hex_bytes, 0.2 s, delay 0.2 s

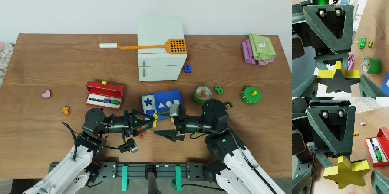R 51 559 107, -97 21 8, 12 20 97, 64. L 22 561 108, 100 4 7, -3 98 -21, 46. Camera 794, 1 94 34, 100 -1 0

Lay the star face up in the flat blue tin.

7FA800801800800800494800800800800800800903
